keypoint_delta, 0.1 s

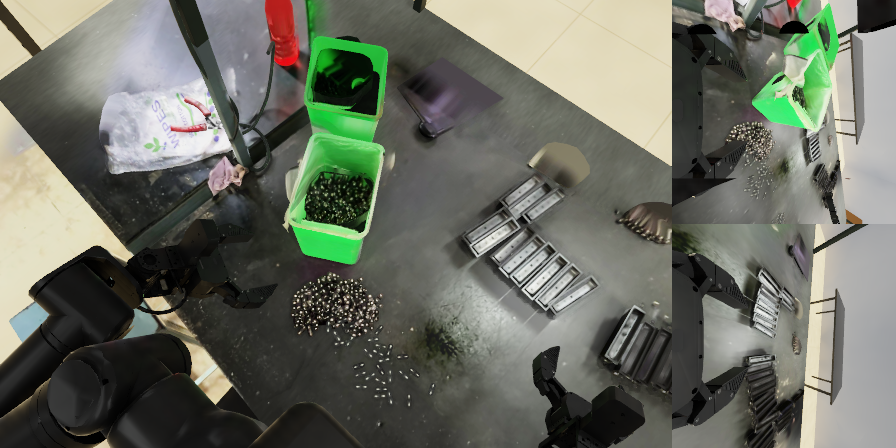R 439 840 60, 48 58 66, 82 -2 -57, 108. L -131 853 253, 66 68 31, 45 -2 -89, 108. Camera 991, 0 93 36, 100 0 0

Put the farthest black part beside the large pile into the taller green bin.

L538478464458531457502525474
